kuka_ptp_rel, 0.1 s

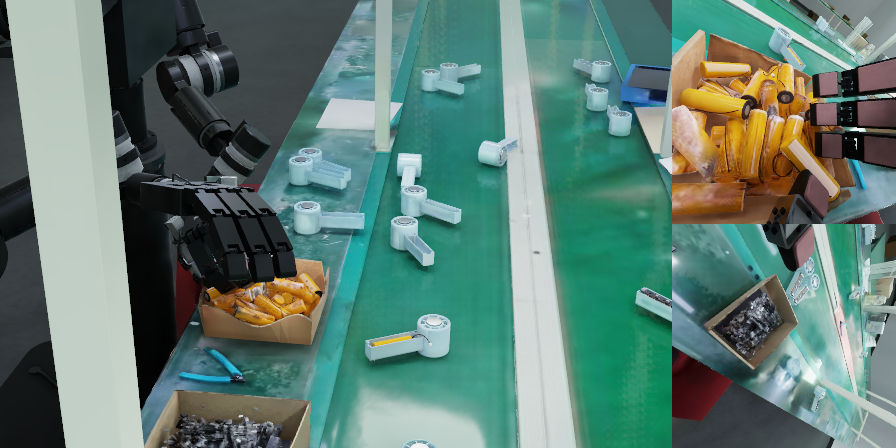R joints 94 -77 -131 -110 -91 87 64, 342 -490 266, 93 -2 -36, -2 -100 0, 117, tips -37 84 167, 68 210 227, 66 239 203, 64 257 170. L joints 66 107 137 42 48 41 159, 242 -183 77, -37 -65 -66, -81 58 -11, 35, tips -20 -100 155, -29 -129 147, -38 -152 126, -38 -172 100. Camera 656 -1761 949, -12 90 -42, 99 13 0

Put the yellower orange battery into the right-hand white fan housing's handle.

L: PTP_REL {A1 -0.01, A2 0.07, A3 -0.43, A4 -0.85, A5 -0.58, A6 1.11, A7 1.42}
L: GRIP(33.9)
